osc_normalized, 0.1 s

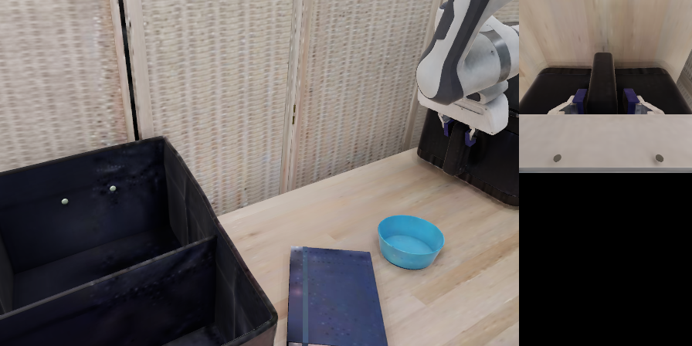R 451 -360 129, -1 -32 -95, 100 -4 0, 44. Camera -88 508 551, 73 -47 -50, -54 -84 2

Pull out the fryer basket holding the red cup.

[0.000, 0.000, 0.000, 0.000, 0.000, 0.000, -0.11]
